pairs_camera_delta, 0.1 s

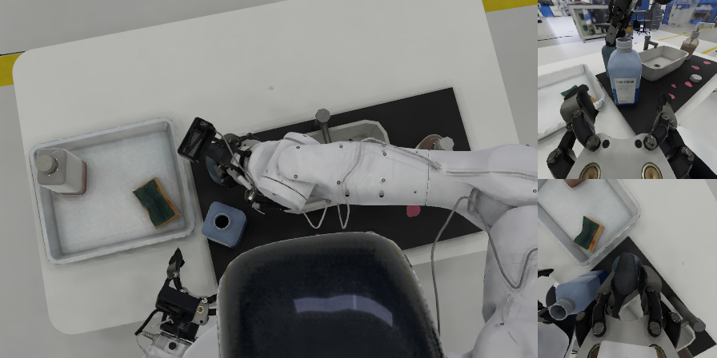R -80 -39 1216, -49 -11 86, 45 -88 14, 38. L -109 150 1226, 37 -91 21, 93 36 -5, 105. Camera 1348, 0 -15 -99

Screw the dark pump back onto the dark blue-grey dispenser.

R: position x=+0 y=+3 z=+5 rotation rx=-0.1 ry=+0.1 rz=-0.2 grip=-38 | L: position x=+1 y=-1 z=+0 grip=+1
